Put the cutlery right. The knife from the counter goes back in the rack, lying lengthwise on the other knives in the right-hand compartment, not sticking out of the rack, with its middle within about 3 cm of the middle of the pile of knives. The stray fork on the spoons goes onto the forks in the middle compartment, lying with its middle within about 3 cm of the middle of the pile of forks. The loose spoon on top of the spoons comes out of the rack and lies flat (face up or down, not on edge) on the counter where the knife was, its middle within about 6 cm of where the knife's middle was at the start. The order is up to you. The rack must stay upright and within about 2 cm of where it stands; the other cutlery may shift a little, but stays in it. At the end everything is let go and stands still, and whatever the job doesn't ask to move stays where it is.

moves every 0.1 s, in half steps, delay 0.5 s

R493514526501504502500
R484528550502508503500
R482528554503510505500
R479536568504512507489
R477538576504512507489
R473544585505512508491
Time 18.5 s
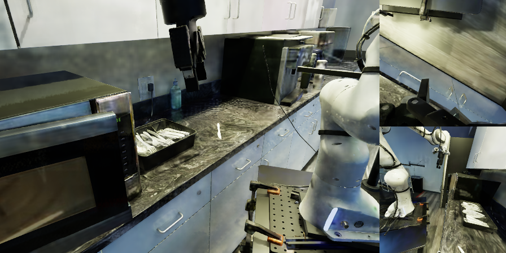C523 R504528358519598496480499402087e610465376

R480534569504508507500
R481534571504508507494
R479536575507508507494
R475542584507510507500
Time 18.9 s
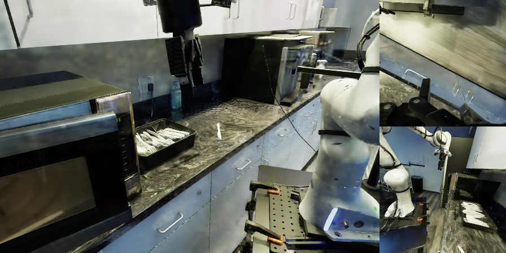C523 R502533365517598495475500403080e610465377

R479534568504508507500
R478536570504508507494
R477538576504508507494
R473542585507510507495
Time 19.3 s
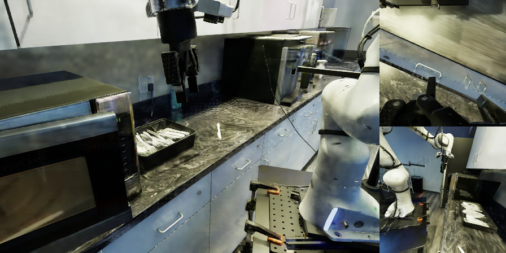C523 R499538375514599496469501405072e609465377

R480534569506508506500
R478536570505508504494
R476538574504508507494
R473542585505510508495
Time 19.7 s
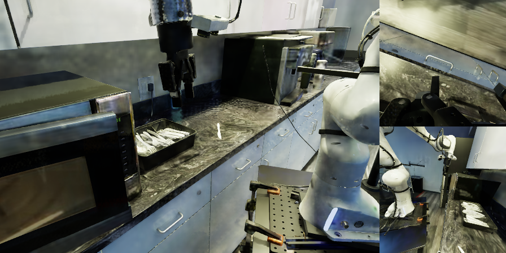C523 R496544385510599497463501407066e608464378

R480534569506508506500
R479536572505508504494
R477538576506508506494
R473542585506510506495
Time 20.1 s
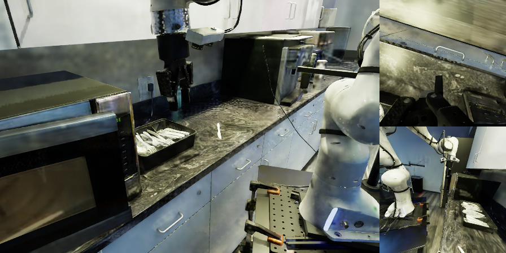C523 R493549394508600499457502410060e606464378

R480534569505508504500
R479536572505510504494
R474538575506510506494
R472542586507512507495
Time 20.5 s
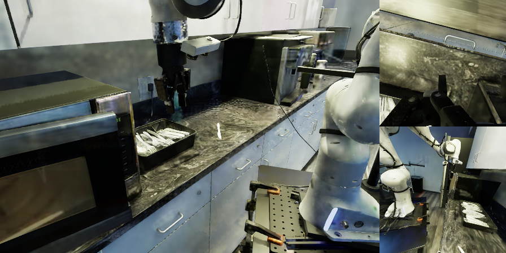C523 R490555404505600500452502412054e602464380

R478534570506510506500
R478538570506512506493
R475540573506514506493
R469544581507516507495
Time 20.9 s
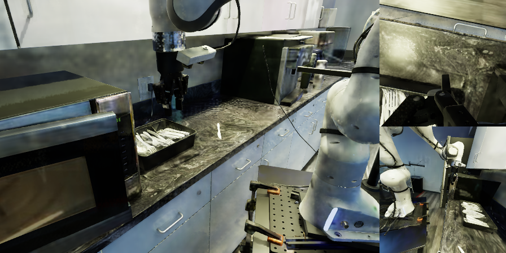C523 R487560414502600501447502415047e598464382

R475536565506514506500
R470538569506514506493
R464540570506516506493
R456544580509518506492
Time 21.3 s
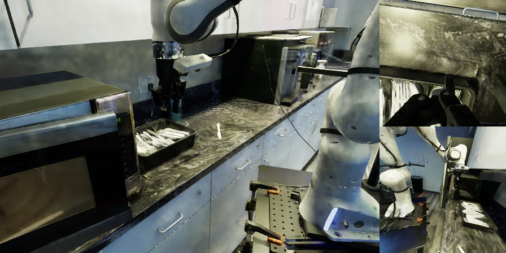C523 R483566424499600503443502418041e593464385

R462534567508516505500
R457538567507516503500
R451542569505516504500
R446548576505518504500
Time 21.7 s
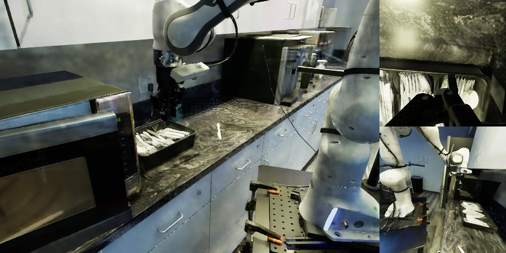C523 R480572433496600505438501422034e588465388

R455540564504514502500
R450544563503514501494
R443544560503514501494
R440544559504514500500
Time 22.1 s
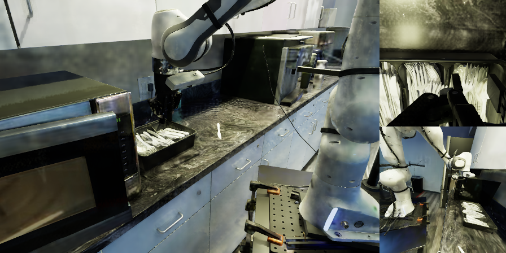C523 R476579441494600508432501426031e581466392

R443544555504514500500
R447540548504512500500
R452532540503510501500
R458524534503508501500
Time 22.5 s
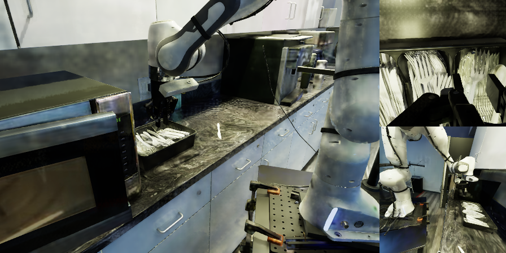C523 R471585449493599508428501431027e573469396

R464518530503508501500
R469512526503508501500
R473510524503508501500
R474510523503506501500
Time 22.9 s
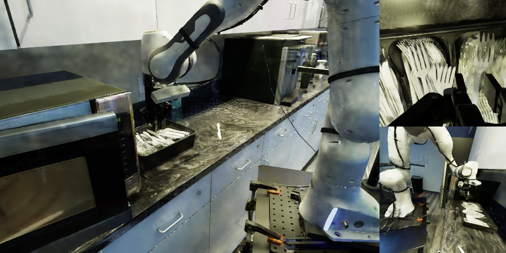C523 R465592454494599509424501435025e565473401

R474510523504506500500
R476510522504506500500
R480506520504504500500
R485504517
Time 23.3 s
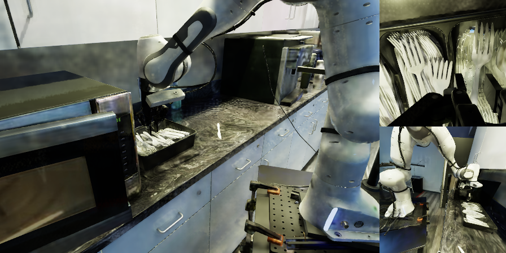C523 R461595456494599509422501437025e561476403

R488500515
R490498514
R490496514
R490496514
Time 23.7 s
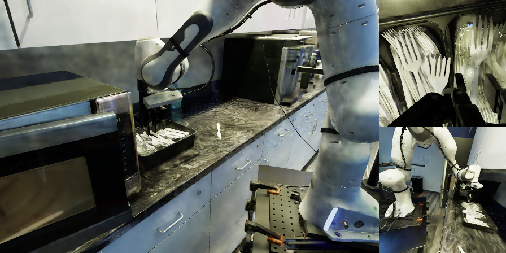C523 R459597457494599509421501438025e559477404

R491498513
R494500509
R498502504
hold
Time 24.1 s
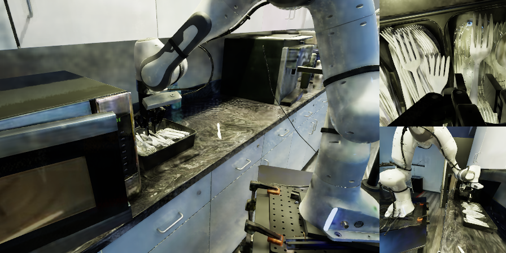C523 R459597457494599509421501439025e558478404

hold
hold
hold
hold
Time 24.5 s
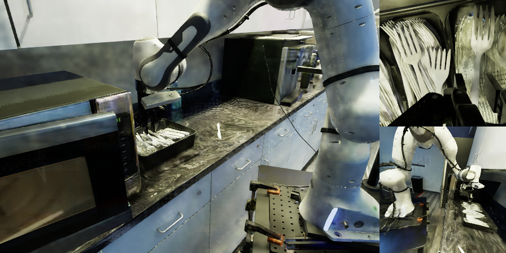C523 R458597459494599511421502439025e557478404

R482514509504504502500
R464528518509508504500
R464530518508508505500
R460540518508506505500
R462542522508506505500
R464538522509506506500
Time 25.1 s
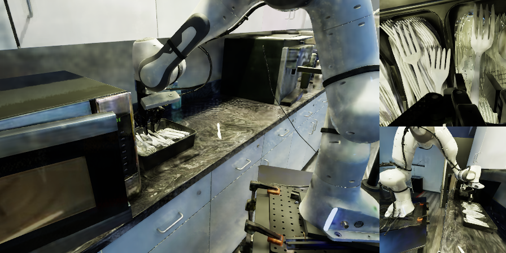C523 R457597459494599511420502440025e556479405

R470532519508504505500
R478528514505502504500
R483524511
R489518509
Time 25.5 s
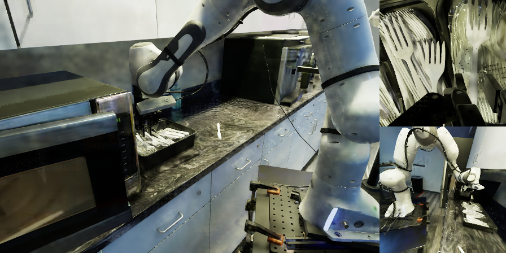C523 R454600461494599515418503442025e553481405

R491516508
R493516507
R493514507
R494514506
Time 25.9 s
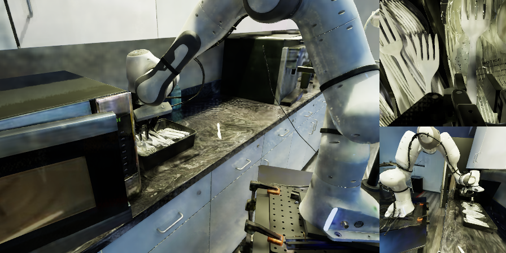C523 R450606463492598519417504444025e549485406

R494512506
R494512506
R493510504
R493510504
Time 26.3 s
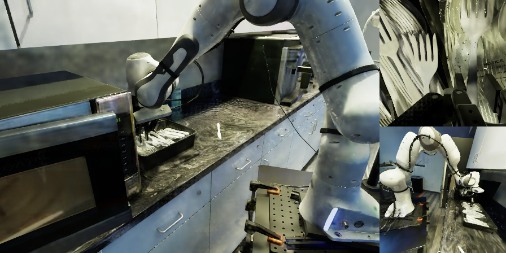C523 R449608464492598519417504444025e547487407

R495506503
R495504503
R495502503
R495502503
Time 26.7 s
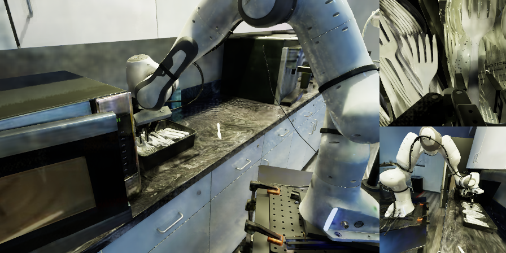C523 R449610465492598519417504444025e547487407

R498502504
R499502503
hold
hold
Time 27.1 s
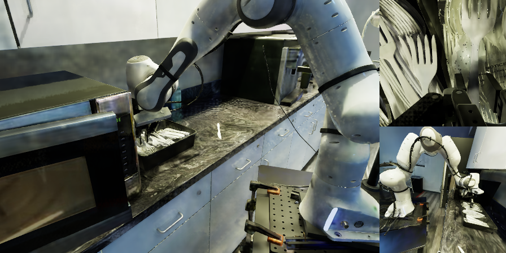C523 R449611465492598519417504444025e546488407

hold
hold
R500500500500500500475
R500500500500500500475
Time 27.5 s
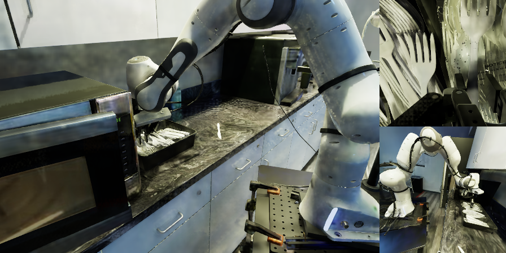C523 R448611465491598519417504444025e546488407

R500500500500500500478
R502500499500500500487
R502500499500500500489
R502502499500500500489
R502502499500500500489
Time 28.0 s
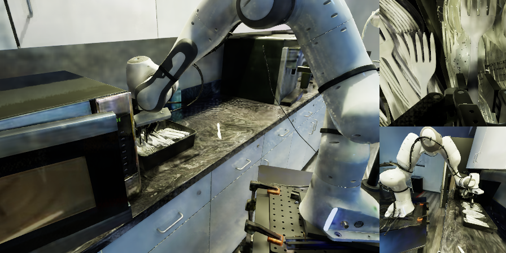C523 R448611465491598520417504444017e546488407

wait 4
R502482499497500502490
R504462500497498502490
R509446506496494505490
R514434510494490506490
R526442531492480503490
R540460548491472501490
R545476549492470498490
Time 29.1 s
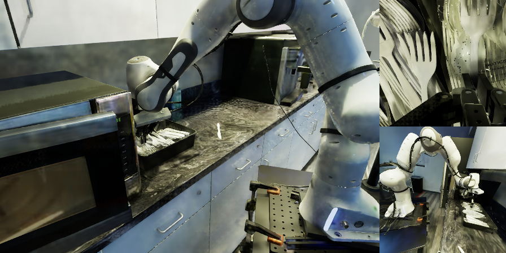C523 R448611466491598520417504445011e546488407

R546492551493468497490
R539500544494468499490
R527502532494472502490
R515514516487480494490
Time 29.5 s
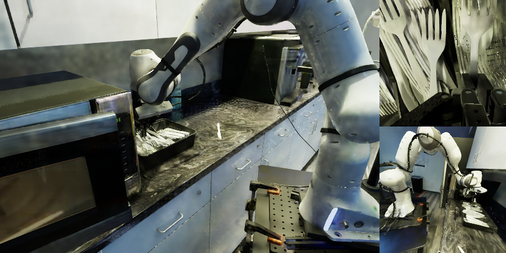C523 R449605471488597520419502441010e549486409

R503524505480486487490
R493528497478490483490
R483526496481492488490
R479522497487492494490
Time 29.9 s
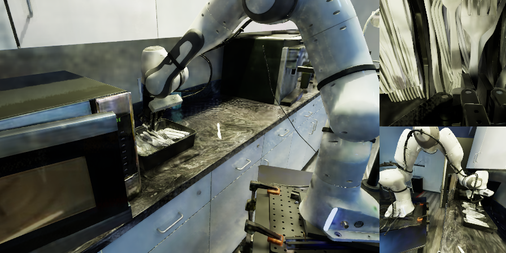C523 R456604482487598517427502432010e552486414

R482518495489494498490
R484514493492494498490
R486510492493494500490
R489508493493494500490
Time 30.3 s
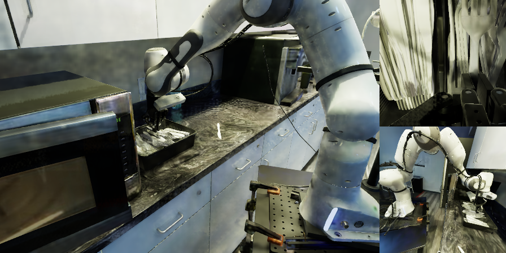C523 R459607484492599511430503428011e552488418

R490506492493494500490
R490502492493494500490
R489502493493494500490
R490500492493494500514
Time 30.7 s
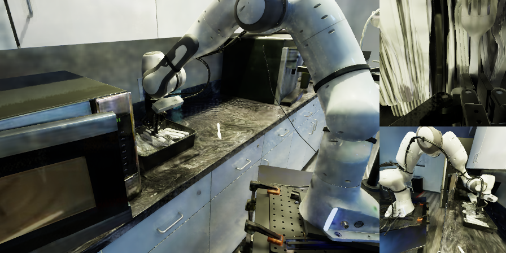C523 R458611485494599509431503428011e550492420

R490500492493494500511
R492498491493494500511
R492496491493494500500
R492496491494494502500
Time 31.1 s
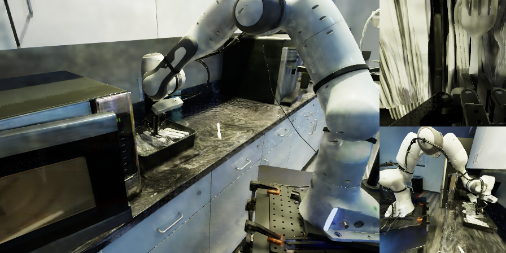C523 R458613485494599509431503428010e549493420

R492494491494494502500
R493496493494496502500
R496496493
R498498497
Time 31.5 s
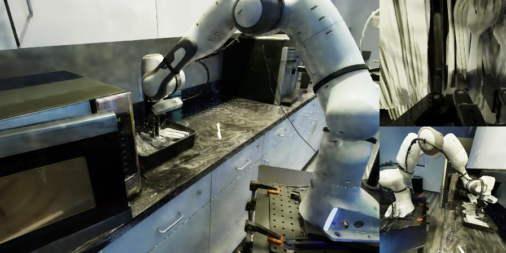C523 R457613486494599509431503428022e548493420

hold
hold
hold
hold
